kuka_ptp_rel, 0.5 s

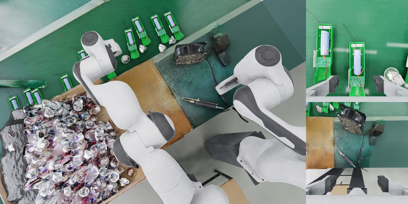R joints -1 -38 -1 -159 0 120 45, 325 -205 296, -3 0 -100, -1 -100 0, 78. L joints 6 61 -8 -65 9 126 47, 762 207 52, 0 1 -100, -9 -100 -1, 66. Camera 295 186 1248, 13 -7 -99, -51 -86 -1

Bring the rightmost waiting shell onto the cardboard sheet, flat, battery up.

R: GRIP(78.0)
L: PTP_REL {A1 -0.01, A2 -0.01, A3 0.00, A4 -0.07, A5 0.01, A6 0.08, A7 -0.01}
L: GRIP(66.2)
